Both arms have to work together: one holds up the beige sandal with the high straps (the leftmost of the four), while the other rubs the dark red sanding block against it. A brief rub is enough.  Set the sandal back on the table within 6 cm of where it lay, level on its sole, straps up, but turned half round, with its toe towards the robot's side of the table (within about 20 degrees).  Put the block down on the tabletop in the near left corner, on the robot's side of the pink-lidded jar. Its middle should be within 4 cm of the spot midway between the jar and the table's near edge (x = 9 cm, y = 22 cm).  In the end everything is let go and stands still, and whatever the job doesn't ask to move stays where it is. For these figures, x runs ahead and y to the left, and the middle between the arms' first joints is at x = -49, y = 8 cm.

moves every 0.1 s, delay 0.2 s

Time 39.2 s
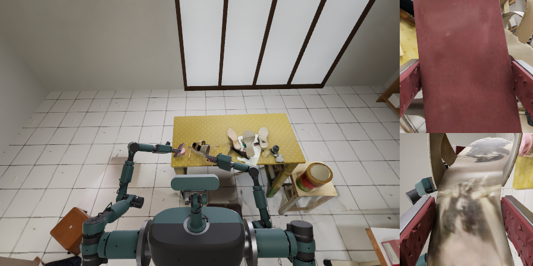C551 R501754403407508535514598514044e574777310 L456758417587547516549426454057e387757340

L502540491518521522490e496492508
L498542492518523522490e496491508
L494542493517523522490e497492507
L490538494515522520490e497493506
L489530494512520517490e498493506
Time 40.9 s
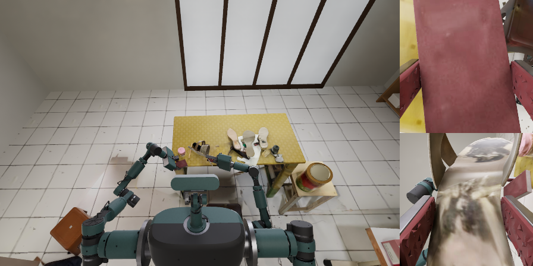C551 R501754403407508535514598514044e574777310 L452794412549587503525490404057e385750347

L501504505e514502499
L502505504
L501504504
L501503504
L500503504
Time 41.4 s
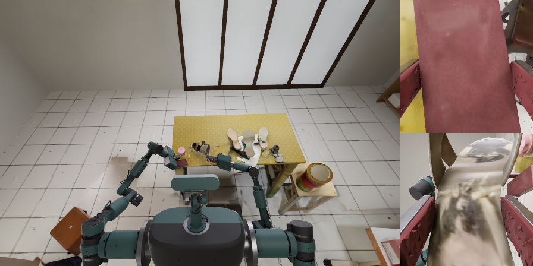C551 R501754403407508535514598514044e574777310 L453797415549587503524490404057e389749347

L500502503
L501502503e510501499
L501503503e512501499
L501503501
L500503502
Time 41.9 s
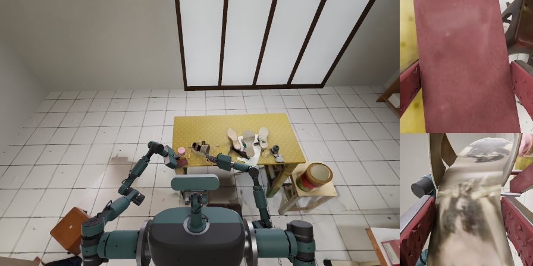C551 R501754403407508535514598514044e574777310 L453798418549587504524490404057e391749348

L500503502
L501503502
L500503502
L500503502
L500503503e509500500
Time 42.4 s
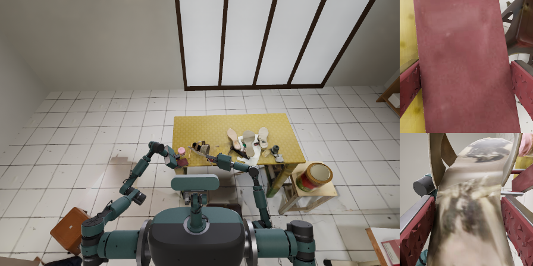C551 R501754403407508535514598514044e574777310 L453799419549587503524490404057e393748348

L500503503e509500499
L501503501
L500500500
L500500500
L502502499
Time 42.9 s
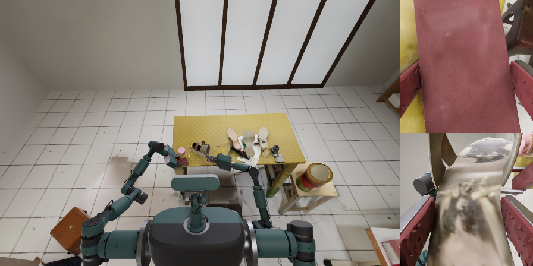C551 R501754403407508535514598514044e574777310 L453799419550587503524490404057e395748348

L501497498
hold
hold
hold
L500500499500500500514
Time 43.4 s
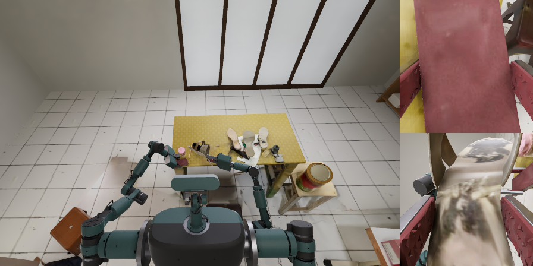C551 R501754403407508535514598514044e574777310 L453799419550587504524490404057e395749347

L500500500500500500513
L500501500500500500510
hold
hold
hold
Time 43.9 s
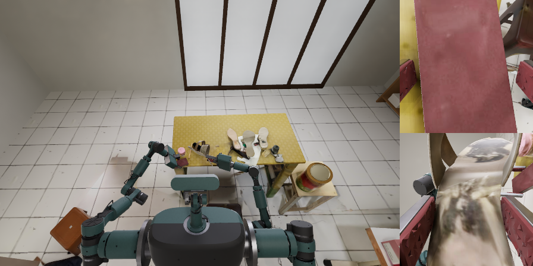C551 R501754403407508535514598514044e574777310 L453799419550587504524490403069e395749347

L499494500
L497488499
L497486499
L497489499
L497489499
L497488499
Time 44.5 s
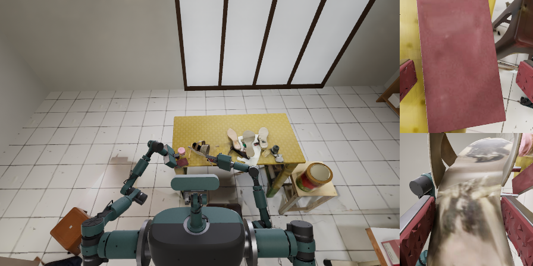C551 R501754403407508535514598514044e574777310 L452796418549587503524490403069e394749347

L497487499e505499500
L498489499e506500500
L498489498
L497487497
L497487497
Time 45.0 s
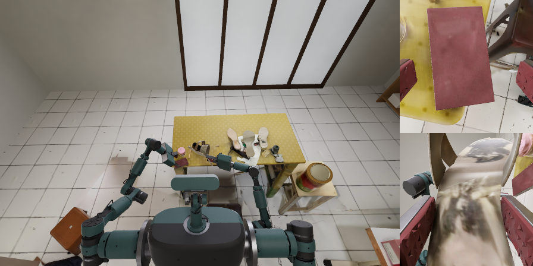C551 R501754403407508535514598514044e574777310 L450790418549587503525490404069e394748348

L498490498
L498495500
hold
hold
hold
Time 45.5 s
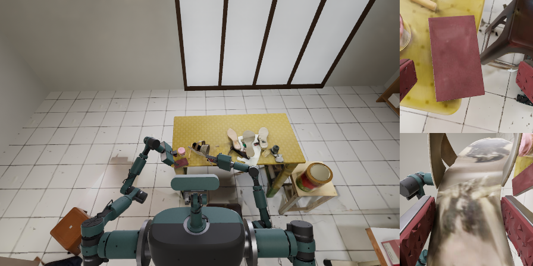C551 R501754403407508535514598514044e574777310 L450785417549587503524490403069e394748348

hold
L508501497499499497500e502503498
L530503490495495489500e506513491
L555503481490490478500e511524482
L573497473485485468500e515534471
L579486469478481461500e519540461
L573473470471478456500e522541454
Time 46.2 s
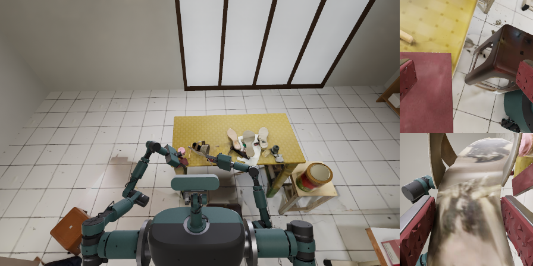C551 R501754403407508535514598514044e574777310 L466785412568574502531474409069e397754342

L557462476466476454500e523539447
L535458486462476455500e522534444
L513459497460477456500e522527444
L494467505463480459500e520521447
L482478509468483465500e517514454
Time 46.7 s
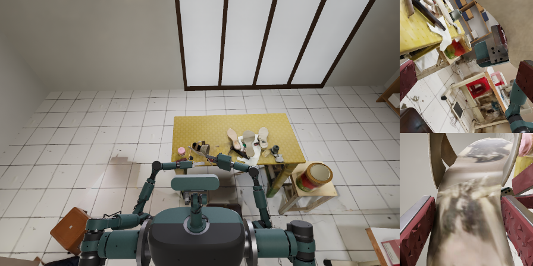C551 R501754403407508535514598514044e574777310 L496766401598506518513410458069e408773318

L479488508475487474500e513509464
L485496505485493485500e508504478
L494500502494497494500e503501492
hold
hold
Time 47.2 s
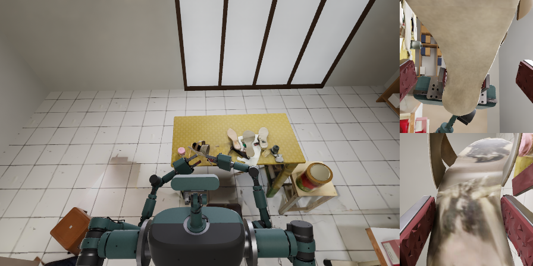C551 R501754403407508535514598514044e574777310 L489758405585475546472404500069e415779299

hold
hold
L504498502500500500511
L507497504501500500511
L507497505
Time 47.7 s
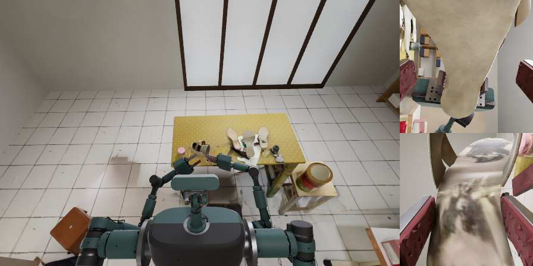C551 R501754403407508535514598514044e574777310 L489757405584474547471404500073e415779299

L506498504
L506497504500500501500
L506497504
L505498503
L505498503
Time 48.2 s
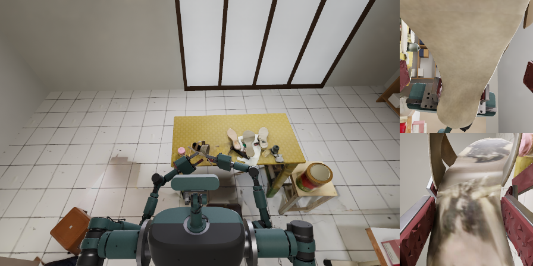C551 R501754403407508535514598514044e574777310 L492756407585474547471404499080e417778301

L505499503
L504499502
L504498502
L504498502
L503499502501500500500
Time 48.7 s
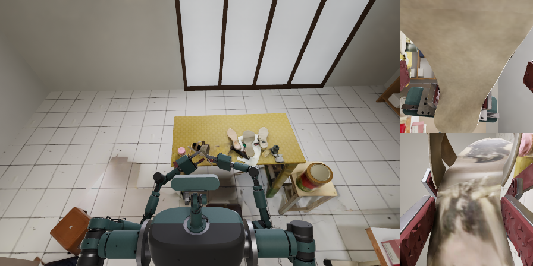C551 R501754403407508535514598514044e574777310 L494755409585474547471404500080e418777303

L502500501
L502499501
L503498502
L503498502
L503499502
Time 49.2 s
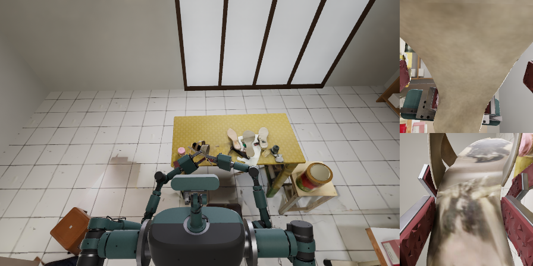C551 R501754403407508535514598514044e574777310 L496755409585474546472404499080e419776304

L503499502
L503499502
L504499502
L503499501
hold
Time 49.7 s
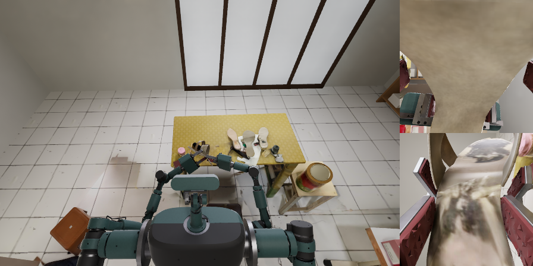C551 R501754403407508535514598514044e574777310 L498755410585474546471404499080e420775305

hold
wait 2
L500500500500500501460
L500500500500500501460
L500500500500500500460
L500500500500500500460
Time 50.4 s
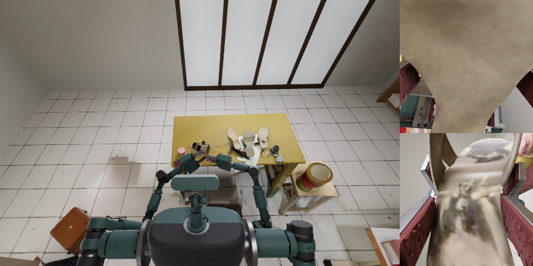C551 R501754403407508535513598513044e574777310 L498755411585475547472404499063e420775306

L500500500500500500460
L500500500500500500460
hold
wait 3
R505499498500500500540
R511499496500500500540
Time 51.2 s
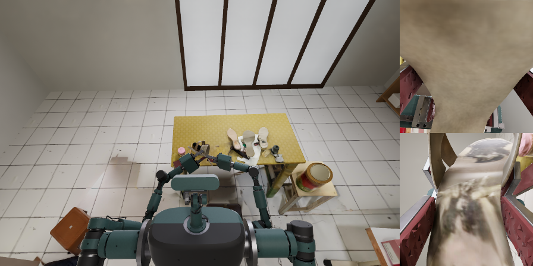C551 R501754403407508535513598513044e574777309 L498754411585475547472404499060e420775306

R513498494499502500536
R513499494497504498518
R512499494495507496500e511504490
R512498494494509494500e509504489
R513500493493510492500 L501501500
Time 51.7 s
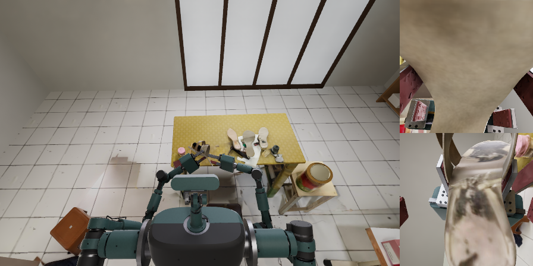C551 R506752400408510539515598510085e575778307 L498754410585475546472404500060e420775306

R512499493492511493500 L502501500500500502490
R512498493493511493500 L501501500520494513490
R511497492493511493500 L500500500540488522490
R510497492493511493500 L500500500544488524490
R509496491493511493500 L500500500544488524490
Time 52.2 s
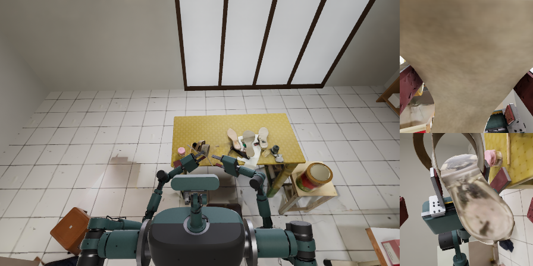C551 R513752397420528553529596492085e576779303 L499755411585476547487404476060e420775306

R509496490492511493500 L500500500545487524490
R508496490493510493500 L500500500543488523490
R505496495496506496500 L500500500524493513490
R503496495496505497500 L500499500522493512490
R503497492495507496500 L500500500531491517490
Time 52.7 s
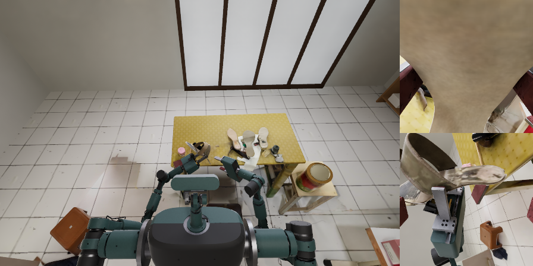C551 R518751392435545562537589474085e570778304 L499755411585476547532454417060e419776306

R502496492496507496500 L500500500527492515490
R500497493496507496500 L500500500525493514490
R499497494496506496500 L500500500526493514490
R498496494496505496500 L500500500523494513490
R498497495496505497500e482492504 L500500500519495510490
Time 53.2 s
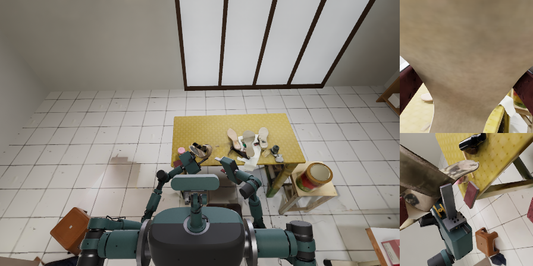C551 R519750388447555565540584462085e564775307 L499755411585476547550511414060e418776306

R497498497497505498500e481493501 L500500500518495509490
R496499497497504498500 L500500500517495509490
R496498498497504498500 L500500499515495509490
R496498498498504498500 L500500500514496508490
R496499498498503498500 L500500500513496507490
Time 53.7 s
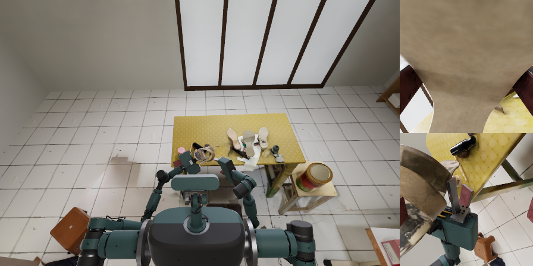C551 R518748386456561565540579454085e557771309 L499755411585476547552550431059e418776307

R497500499498503498500e485494498 L500499500512497506490
R498500499498502499500e485495496 L500500500508498504490
R497499499498502499500 L500500500508498504490
R497500500498503498500 L501500500511497506490
R496500500498503498500 L500500500512496507490
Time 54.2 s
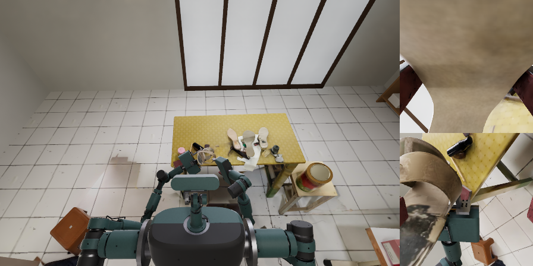C551 R515748385461565565541576449085e550768310 L499755411585476547548569447060e418776307

R496499499498503499500 L500500500512496507490
R496499499498503499500e485493495 L500500500512497506490
R496500500498503498500e483493494 L500500499512497506490
R496500500498503498500 L500499500512496507490
R497500499498503499500 L500500500509497505490
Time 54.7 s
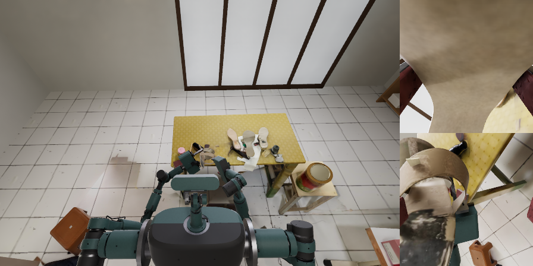C551 R513747385466568565540573444085e546766310 L499754411585476547541585468060e418776307

L500501500503499502490
hold
hold
hold
R499505504500500500460
R498510507501500499460
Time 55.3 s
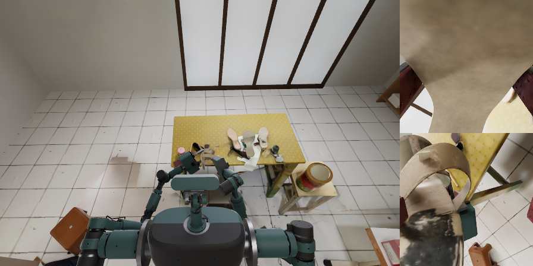C551 R513748385470571564540571441085e544764309 L499754411585476547537590478060e418776307

R498508505501500499460
R498507505500501499473e495501492
R498508506500501499490e494500491
R498507505
R498507505
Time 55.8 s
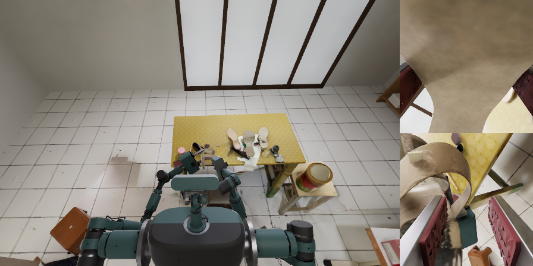C551 R512751388471570565540571442027e544765308 L499754411585476547537590478060e418776307

R498507505
R498506505
R498505504e495500493
R498505504e494500492
R498505504
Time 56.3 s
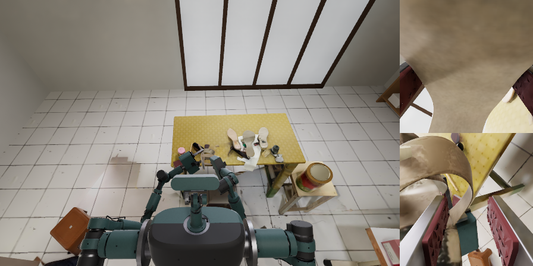C551 R511755391471570565541571442026e544766306 L499754411585476547537590478060e418776307

R499504503
R499504503
R499503503
R499503503e496499494
R499502502e494499493
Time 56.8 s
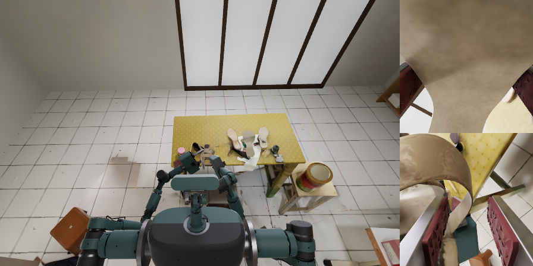C551 R510757393471570565540571442026e542766304 L499754411585476547537590478060e418776307

R499502501
R499503502
R499503502
R499503502
R499503503
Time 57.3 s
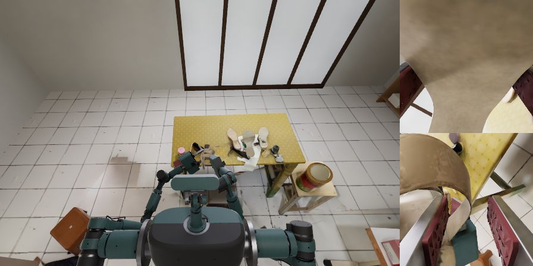C551 R509758394471570565540571442026e541766303 L499754411585476547537590478060e418776307

R499503503
R499502502e495499495
R499502502e495499494
R499502502
hold
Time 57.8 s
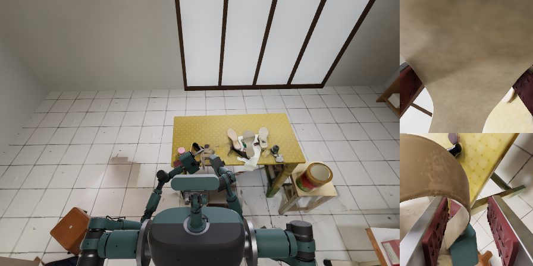C551 R509760395472570565540571442026e541766302 L499754411585476547537590478060e418776307

hold
hold
hold
R500500500501500499474
R500500500501500499474
R500500499500500500488
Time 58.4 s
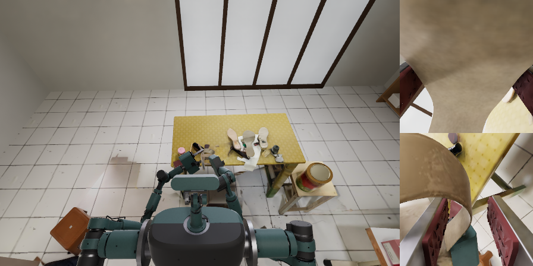C551 R509760396472570565540571442019e540766302 L499754411585476547537590478060e418776307

hold
hold
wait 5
L500499500500500500523
L500500500500500500523
L500500500500500500518
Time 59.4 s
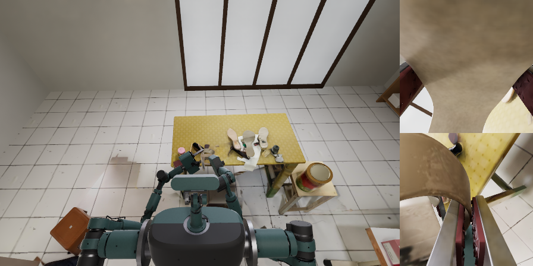C551 R509760395472570566540571442004e540766302 L499754411585476547537590477061e418776306

hold
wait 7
L487503494500501499500e498503492
L459511480e493510473
L439519468e490514458
L451518471e492511464
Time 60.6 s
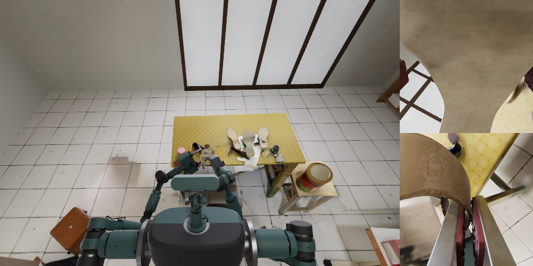C551 R509760395472570565541570442004e540766302 L494754409585475546538590478082e417777304

L479510486e496505483
L496502497
hold
hold
hold
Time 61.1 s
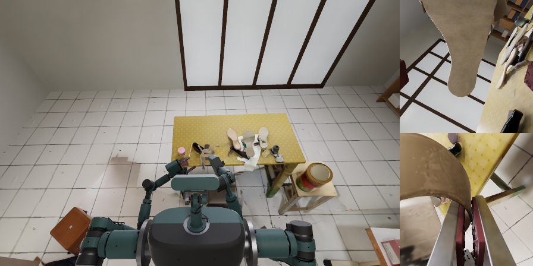C551 R509760395472570565541570442004e541766302 L478761400585477547537590478082e414780293

R501502503500501498497e500500501
R505507510501502494497e502500503
R510513520503503489497e504501506
R515518528504503483497e506501510
R521520534505503478497e508500513
R525520537507503474497e509499514
R528520540508503471497e510499516
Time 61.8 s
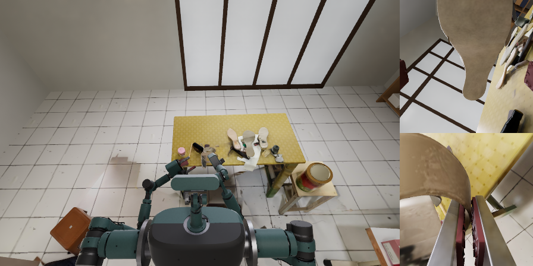C551 R513767405489571569552564443004e542765305 L478761400585477547537590478082e414780293

R529517541507501469497e510498518
R529513540507499468497e509497518
R527511538507498469497e510497516
R524510533505496471497e510497515
R520508529504496474497e509497514
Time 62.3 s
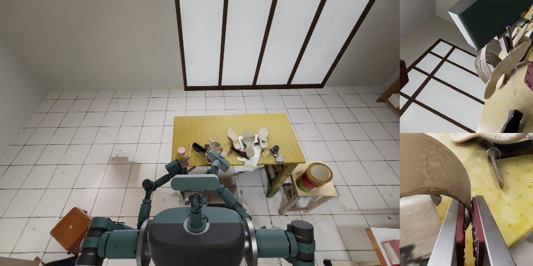C551 R528776426526556579579534449004e547765313 L478761400585476547537590478082e414780293

R515507523503496479497e507497511
R511505517502496484497e505498508
R506503509501498490497e503498505
R503501503500500496497e501498503
hold
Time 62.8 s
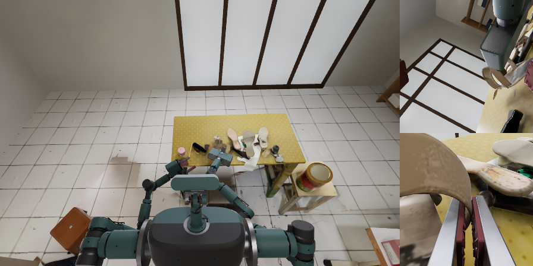C551 R536781438539538584590503456004e551764319 L478761400585476547537590478082e414780293

hold
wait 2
R500504500
R500507500
R500508500
R500507500
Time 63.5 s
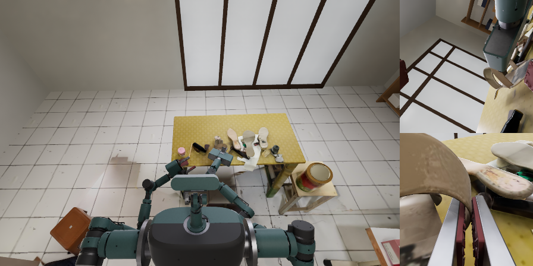C551 R537782439540537584590501456004e551763320 L478761400585476547537590478082e414780293

R500505500
R500505500
R499505501
R499505500
R500504500
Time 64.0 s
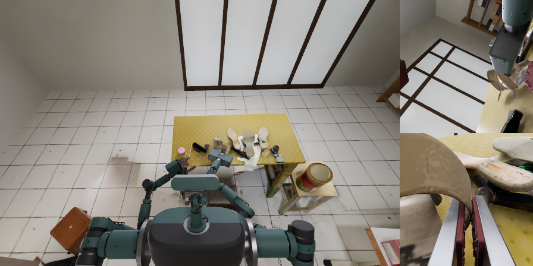C551 R537785439540537584590501456004e551763319 L478761400585476547537590478082e414780293

R500504500
R500503500
R500503500
R500503500
R500503500
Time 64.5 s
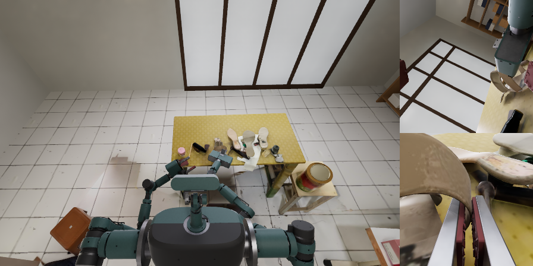C551 R537787439540537584590501456004e551764319 L478761400585476547537590478082e414780293

R500503500
R500503500
R500504500
R500504500
R500504500
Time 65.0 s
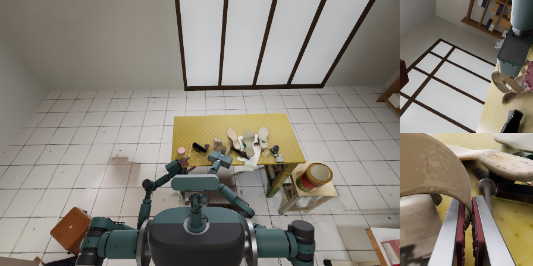C551 R537789439540537584590502456004e552764319 L478761400585476547537590478082e414780293

R500502500
hold
hold
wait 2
R499501500500500500523
R500500500500500500523
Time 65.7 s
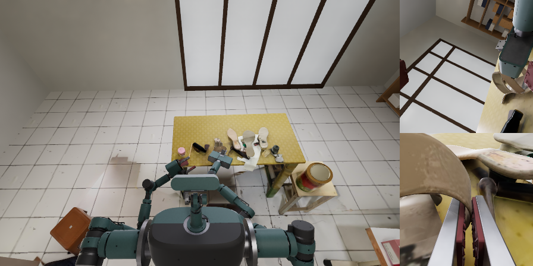C551 R537789439540536584590502456004e552764319 L478761400585476547537590478082e414780293

R500500500500500500515
hold
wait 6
R497497495e500502496
R489490480e497506487
R481483464501500499500e495510477
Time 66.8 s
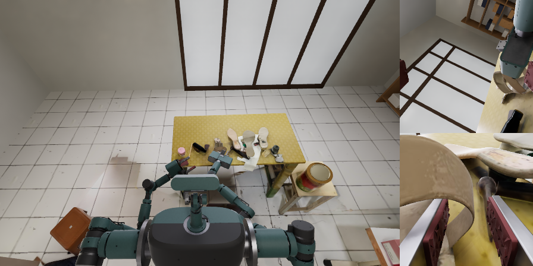C551 R537790439540537584590501456026e551764318 L478761400585476547537590478082e414780293

R477481454e494511472
R479483455499500501500e494509473
R486489470e495506482
R495496488e498502492
R499500497
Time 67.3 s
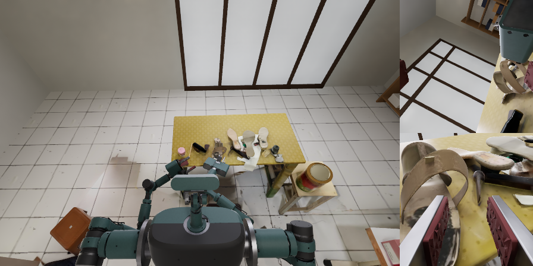C551 R528781420540536584590501456026e550768309 L478761400585476547537590478082e414780293

hold
hold
hold
hold
hold
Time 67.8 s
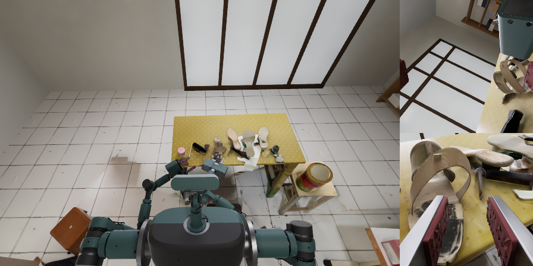C551 R526781418540537584590502457026e549768307 L478761400585476547537590478082e414780293

hold
hold
hold
hold
hold
